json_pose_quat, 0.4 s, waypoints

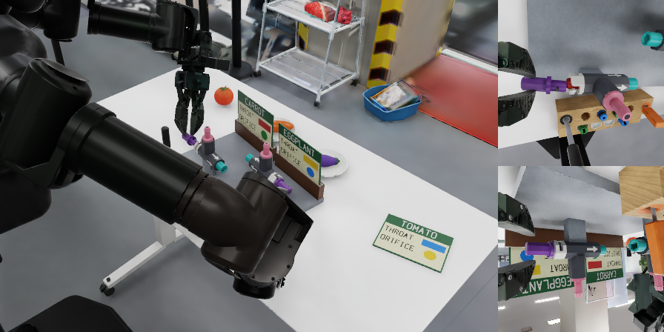R 476 -229 75, 83 55 -7, 10 -2 99, 36. L 466 121 83, -43 -31 -85, -90 11 42, 20. Camera -183 -805 890, 53 56 -64, 73 -69 1
{"right": {"position": [0.476, -0.229, 0.075], "rotation": [0.300, 0.369, 0.633, 0.611], "gripper": 0.036}, "left": {"position": [0.466, 0.121, 0.083], "rotation": [0.275, 0.665, -0.693, -0.037], "gripper": 0.020}}

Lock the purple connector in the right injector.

{"right": {"position": [0.499, -0.216, 0.073], "rotation": [0.301, 0.370, 0.633, 0.610], "gripper": 0.037}, "left": {"gripper": 0.000}}
